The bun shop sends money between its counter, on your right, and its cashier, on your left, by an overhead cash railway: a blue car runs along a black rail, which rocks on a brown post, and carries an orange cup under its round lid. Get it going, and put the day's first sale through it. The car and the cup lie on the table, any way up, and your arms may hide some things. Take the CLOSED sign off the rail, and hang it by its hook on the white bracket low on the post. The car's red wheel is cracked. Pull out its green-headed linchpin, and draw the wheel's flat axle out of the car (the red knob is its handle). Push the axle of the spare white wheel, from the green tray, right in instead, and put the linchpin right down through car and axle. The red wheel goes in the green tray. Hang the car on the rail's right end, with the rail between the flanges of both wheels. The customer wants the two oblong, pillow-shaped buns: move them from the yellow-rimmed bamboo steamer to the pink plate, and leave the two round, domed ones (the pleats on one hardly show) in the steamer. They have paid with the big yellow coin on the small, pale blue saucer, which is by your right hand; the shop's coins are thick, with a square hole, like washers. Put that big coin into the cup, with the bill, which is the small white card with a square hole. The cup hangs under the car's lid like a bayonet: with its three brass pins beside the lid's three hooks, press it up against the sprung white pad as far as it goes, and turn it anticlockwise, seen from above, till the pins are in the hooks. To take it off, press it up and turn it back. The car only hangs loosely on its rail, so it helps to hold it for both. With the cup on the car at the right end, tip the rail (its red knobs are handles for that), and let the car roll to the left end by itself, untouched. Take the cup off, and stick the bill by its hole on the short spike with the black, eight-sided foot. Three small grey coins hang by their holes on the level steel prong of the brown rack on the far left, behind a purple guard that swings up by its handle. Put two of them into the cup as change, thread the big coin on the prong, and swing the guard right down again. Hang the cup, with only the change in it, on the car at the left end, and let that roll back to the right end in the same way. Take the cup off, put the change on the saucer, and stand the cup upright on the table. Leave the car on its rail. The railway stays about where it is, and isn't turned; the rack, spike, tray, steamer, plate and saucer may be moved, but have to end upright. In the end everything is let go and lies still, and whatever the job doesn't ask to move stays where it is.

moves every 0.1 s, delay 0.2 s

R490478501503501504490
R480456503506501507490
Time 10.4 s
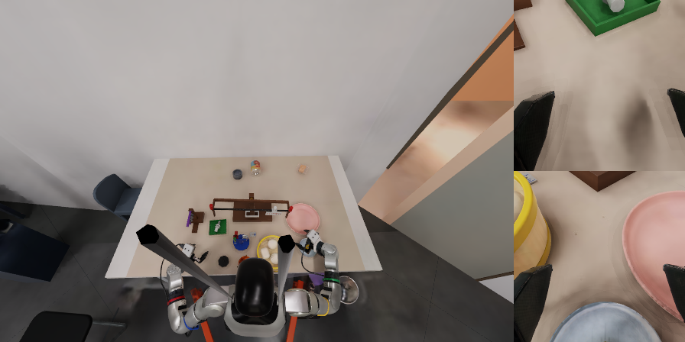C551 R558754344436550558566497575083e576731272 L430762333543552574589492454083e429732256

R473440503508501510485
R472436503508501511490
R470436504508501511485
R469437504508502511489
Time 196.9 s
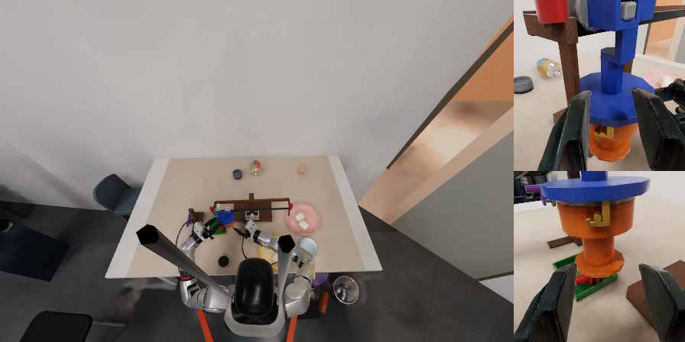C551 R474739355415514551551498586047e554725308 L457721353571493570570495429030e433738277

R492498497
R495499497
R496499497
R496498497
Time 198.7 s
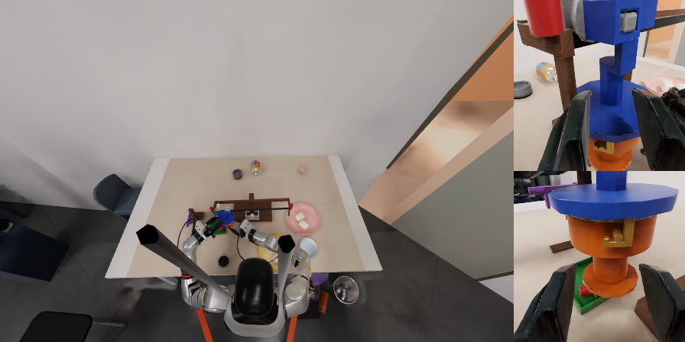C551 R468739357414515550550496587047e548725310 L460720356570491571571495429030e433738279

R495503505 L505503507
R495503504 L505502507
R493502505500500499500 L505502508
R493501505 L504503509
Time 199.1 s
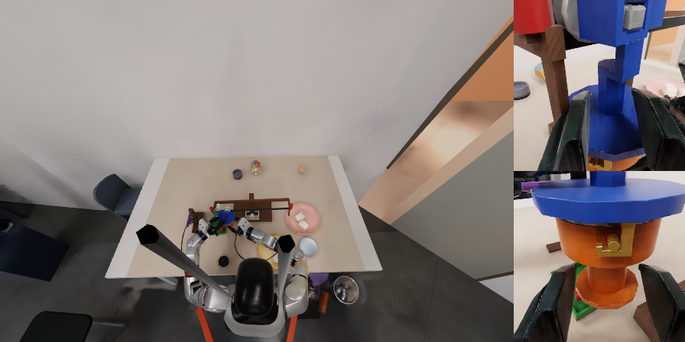C551 R465740358414516549549496587047e544725311 L463719358570491571571494429030e435739281

R493501505 L504503509
R494501503500499499500 L502504509
R497500502500499500460 L500504508498498500470
R499500501500499500460 L497504505499498500470
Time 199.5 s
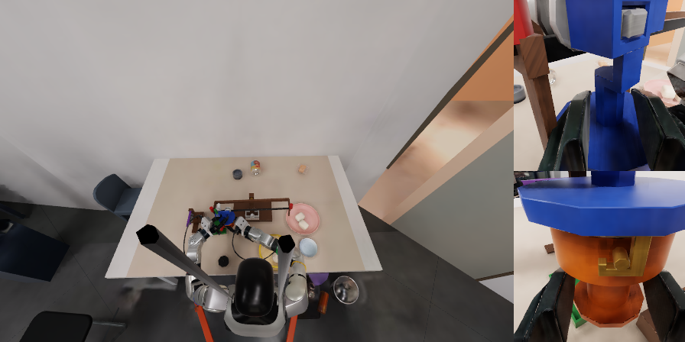C551 R463741360414517549549495587047e541725312 L465719360571491570570494429030e435739283

R499500500500500501466 L500503502499500500481
R499500500500500500469 L500503501499499500481
R500500500500500500469 L500503501499499500481
R500500500500500500469 L500503501
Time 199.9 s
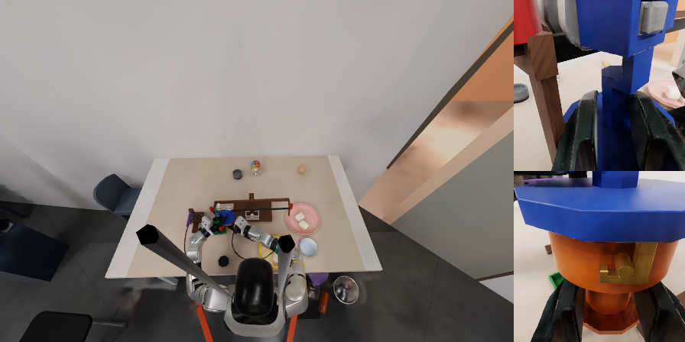C551 R463741360414517548548495588032e541724312 L465719361569491571571494430020e436739284

L500503501
L500503501
L500503501
L500502501
L500502501
L500503501
L500503501
L500503501
R499499500 L500506500498500500490
R499498500 L500509500497500500490
R499497500 L500511500496500500490
R499496500 L500514500495500501490
R499495499 L500516500494500501490
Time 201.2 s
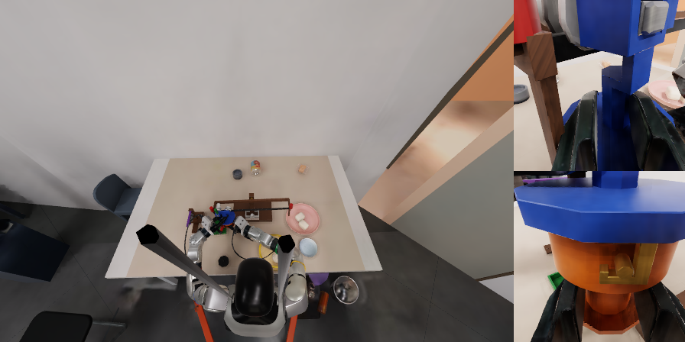C551 R463741360414518548548494588032e541724312 L465719361569490571571495430020e436739284

R498493499 L500519500493500501490
R498493500 L499518500493500501490
R498494500 L499517500493499501490
R498494500 L499517500493499501490
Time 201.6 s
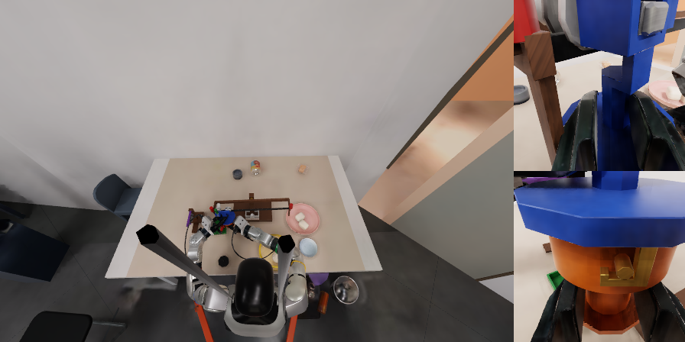C551 R463741361415519549548494587032e541724312 L465719361569490571571495430020e436739284

R498494500 L499517500493499501490
R498494500 L499517500493500501490
R499494500 L499517500493500501490
R499494500 L499517500493500500490
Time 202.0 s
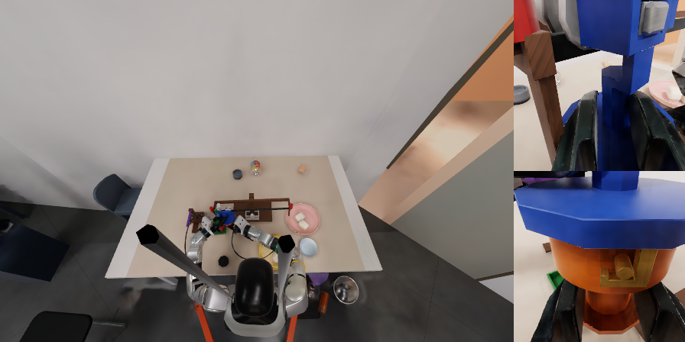C551 R463741360415519548548494587032e541724312 L465719361569490572572495430020e436739284

R499494500 L499517500493500500490
R499495500 L499517500493500501490
R499497500 L499517500493500501490
L500517500493500501490
L499516500493500501490
